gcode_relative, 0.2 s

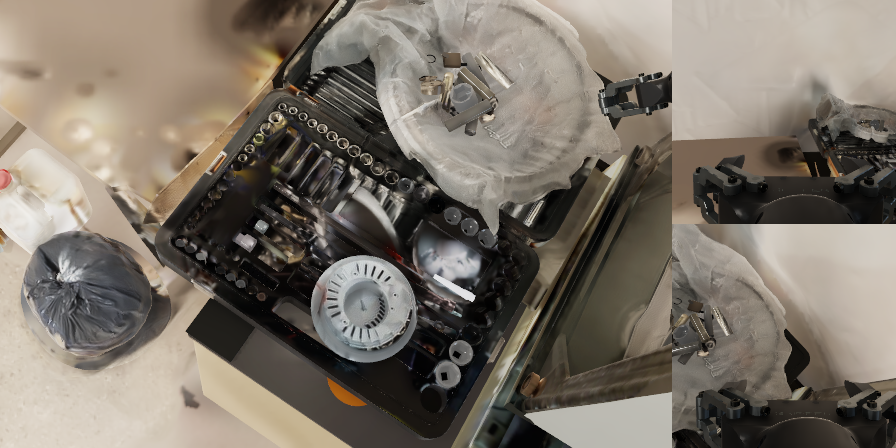R 674 -264 230, 54 -8 -84, 43 -83 35, 103. L 301 449 235, 90 -36 -24, -37 -93 1, 103. Camera 143 51 870, 36 -4 -93, 29 -95 15

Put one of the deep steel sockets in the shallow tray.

T1 G91 G1 X-0.5 Y0.9 Z0.1
